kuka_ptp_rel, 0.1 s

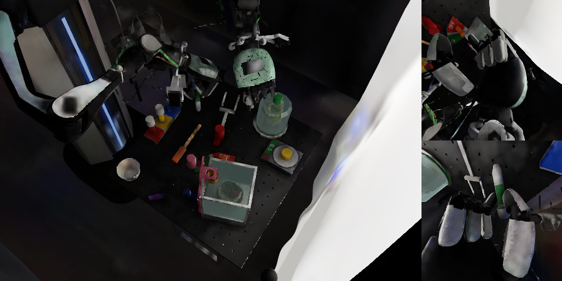R joints -16 -100 49 -75 -54 0, 320 114 56, -25 21 -94, -74 -67 5, 14, tips 43 93 66, 44 52 71, 24 75 5, 38 75 -8, 53 71 -22. L joints -6 -62 67 -8 31 89, 494 115 179, -18 -18 -97, 71 -71 0, 41, tips 20 -107 77, 22 -40 78, 16 -73 12, 32 -74 0, 49 -73 -10. Camera 724 -396 902, -28 41 -87, 82 57 0

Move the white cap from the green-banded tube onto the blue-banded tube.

R: PTP_REL {A1 0.60, A2 2.98, A3 0.11, A4 1.85, A5 4.52, A6 1.27}
R: GRIP(0.0)
L: GRIP(46.7)
